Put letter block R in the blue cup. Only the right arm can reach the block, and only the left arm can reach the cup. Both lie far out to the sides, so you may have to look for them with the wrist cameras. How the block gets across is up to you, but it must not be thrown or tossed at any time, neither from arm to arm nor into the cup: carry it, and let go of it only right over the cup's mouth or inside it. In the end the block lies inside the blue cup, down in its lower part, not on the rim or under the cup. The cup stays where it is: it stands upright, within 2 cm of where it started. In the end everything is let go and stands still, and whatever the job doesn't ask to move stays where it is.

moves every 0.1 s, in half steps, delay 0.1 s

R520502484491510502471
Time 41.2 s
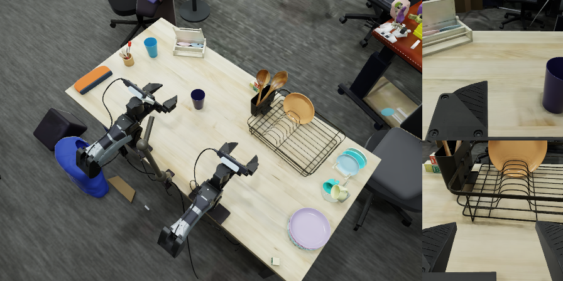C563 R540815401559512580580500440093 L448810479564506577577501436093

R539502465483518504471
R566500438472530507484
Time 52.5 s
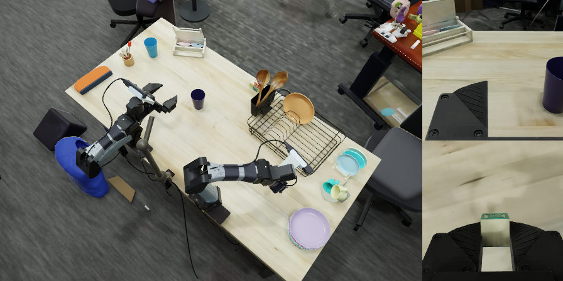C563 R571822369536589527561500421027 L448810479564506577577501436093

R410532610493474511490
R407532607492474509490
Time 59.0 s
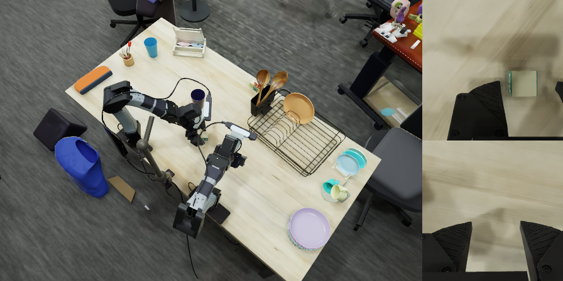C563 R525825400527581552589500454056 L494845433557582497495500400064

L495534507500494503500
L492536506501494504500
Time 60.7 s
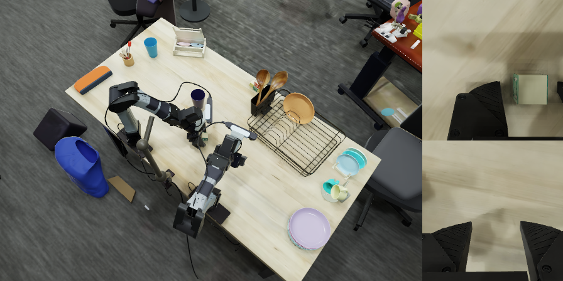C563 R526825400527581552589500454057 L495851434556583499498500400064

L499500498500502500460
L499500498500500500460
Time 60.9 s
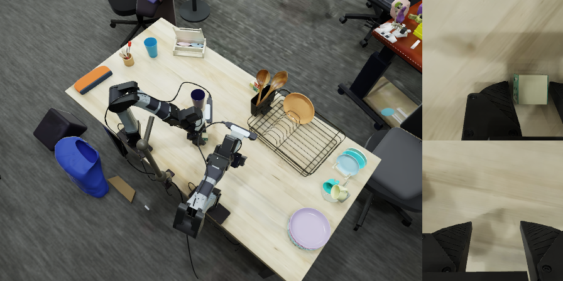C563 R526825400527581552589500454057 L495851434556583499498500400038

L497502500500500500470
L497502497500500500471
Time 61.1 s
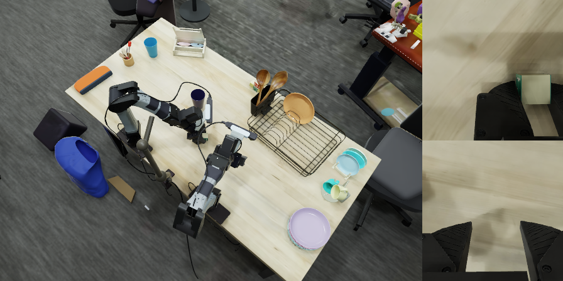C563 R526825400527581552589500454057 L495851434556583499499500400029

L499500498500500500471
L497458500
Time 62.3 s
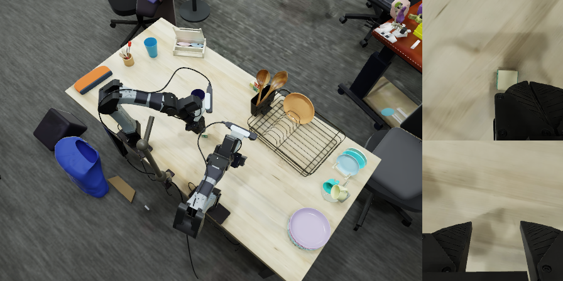C563 R526825400527581552589500454057 L494830434555584499499500400000

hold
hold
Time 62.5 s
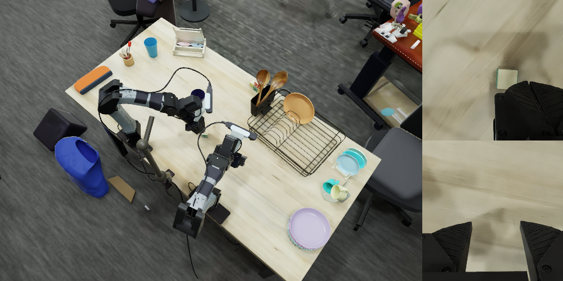C563 R526825400527581552589500454057 L494830434555584499499500400000

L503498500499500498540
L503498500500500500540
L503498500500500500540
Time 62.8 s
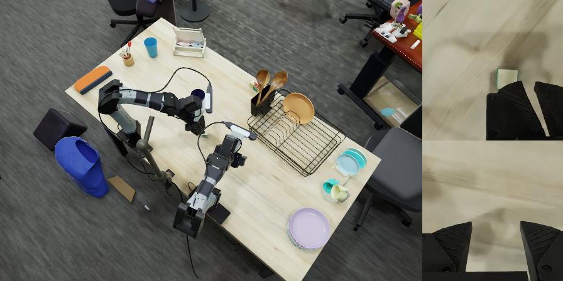C563 R526825400527581552589500454057 L494830434555584499499500400026

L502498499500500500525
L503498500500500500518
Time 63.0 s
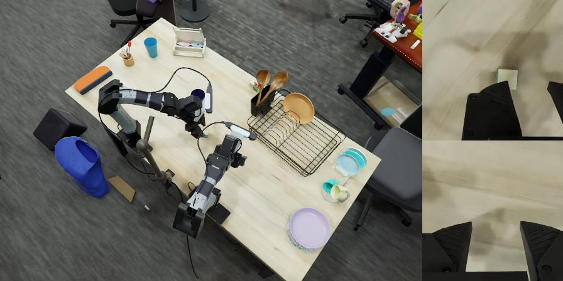C563 R526825400527581552589500454057 L494830434555584499499500400052

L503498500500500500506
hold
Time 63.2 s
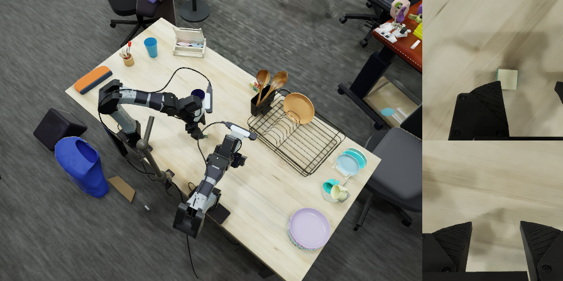C563 R526825400527581552589500454057 L494830434555584499499500400063

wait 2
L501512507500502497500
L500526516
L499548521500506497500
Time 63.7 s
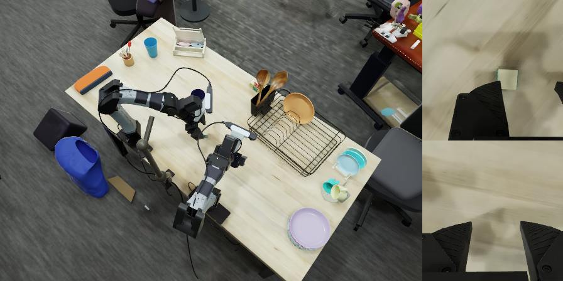C563 R526825400527581552589500454057 L494831434555584499499500400063

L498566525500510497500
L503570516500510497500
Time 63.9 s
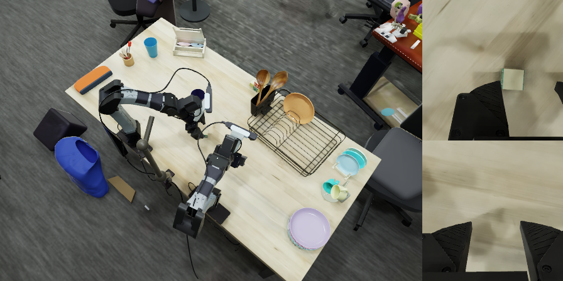C563 R526825400527581552589500454057 L493834436554584499499500400063

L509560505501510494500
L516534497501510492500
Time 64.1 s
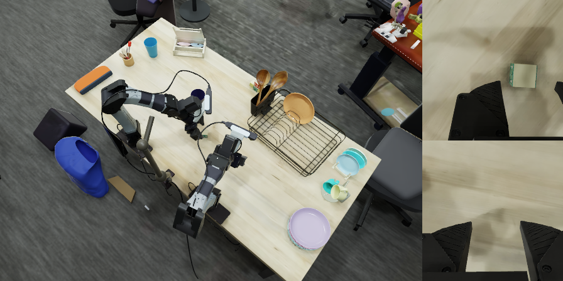C563 R526825400527581552589500454057 L492841438553585499498499400063

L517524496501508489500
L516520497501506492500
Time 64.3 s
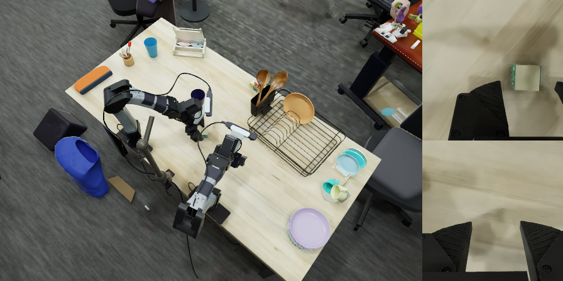C563 R526825400527581552589500454057 L492844438553585498497500400063

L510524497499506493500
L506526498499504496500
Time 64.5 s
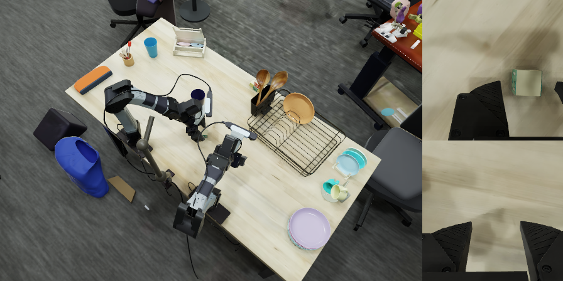C563 R526825400527581552589500454057 L494846438555584498496500400063

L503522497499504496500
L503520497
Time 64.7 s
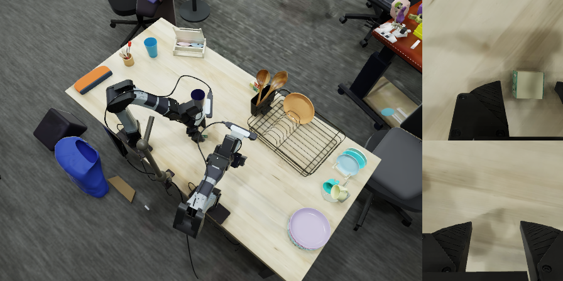C563 R526825400527581552589500454057 L494847438555584498496500400063

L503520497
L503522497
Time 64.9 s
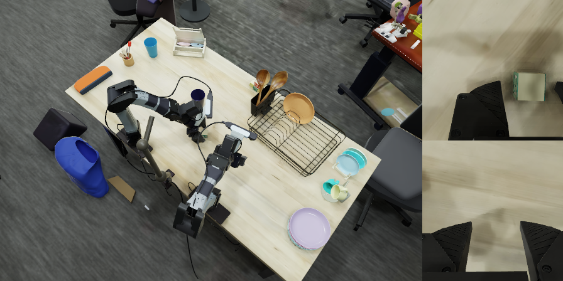C563 R526825400527581552589500454057 L494849438555583498496500400063

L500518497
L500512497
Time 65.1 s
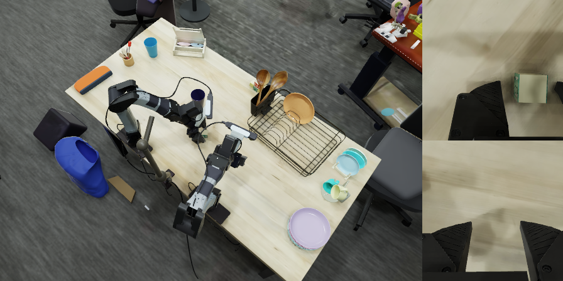C563 R526825400527581552589500454057 L494850438555583498496500400063

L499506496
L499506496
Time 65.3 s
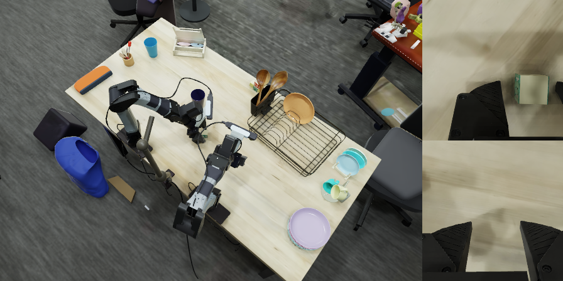C563 R526825400527581552589500454057 L495850438555583498496500400063

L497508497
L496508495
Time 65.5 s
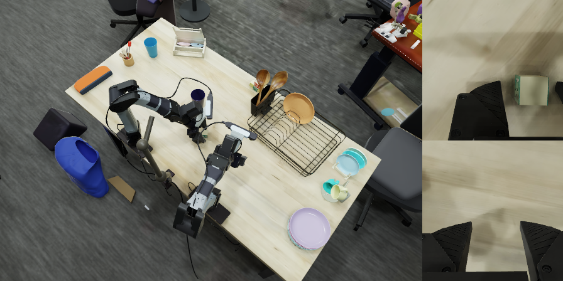C563 R526825400527581552589500454057 L495850438556583498496500400063

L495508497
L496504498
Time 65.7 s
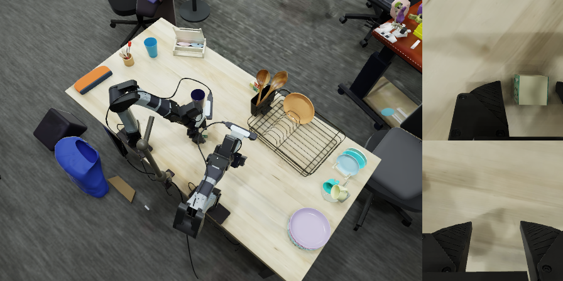C563 R526825400527581552589500454057 L495851438556583497495500400063

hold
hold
